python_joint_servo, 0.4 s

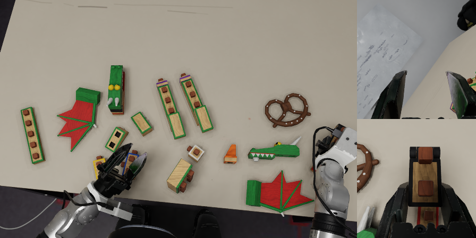R joints -23 -62 1 18 72 38 -22, 339 -405 75, 67 -41 -62, -47 -88 8, 31. L joints 10 52 -11 -41 16 -11 9, 244 75 193, 76 -59 27, -18 -59 -79, 45. Camera 99 -30 919, 30 3 -95, 9 -100 0
right.servo_j([-0.409, -1.076, 0.022, 0.315, 1.254, 0.661, -0.385])
right.gripper.move(0.031)
left.servo_j([0.170, 0.908, -0.198, -0.711, 0.285, -0.188, 0.160])
left.gripper.move(0.045)

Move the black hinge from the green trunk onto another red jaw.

right.servo_j([-0.552, -1.053, 0.071, 0.599, 1.240, 0.703, -0.265])
right.gripper.move(0.000)
left.servo_j([0.174, 0.882, -0.183, -0.709, 0.292, -0.195, 0.134])
left.gripper.move(0.046)
